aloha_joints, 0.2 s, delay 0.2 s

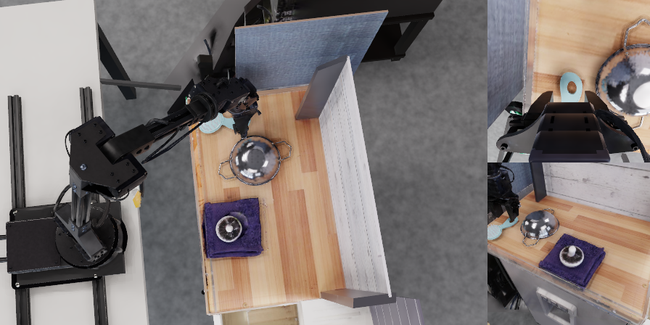R joints 34 21 14 1 52 24, 282 196 32, 1 2 -100, 17 -99 -2, 42. Camera 259 -97 1049, 3 20 -98, 99 -11 0
[0.600, 0.371, 0.250, 0.011, 0.912, 0.421, 0.75]

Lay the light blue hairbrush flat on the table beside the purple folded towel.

[0.598, 0.438, 0.262, 0.010, 0.857, 0.428, 0.73]
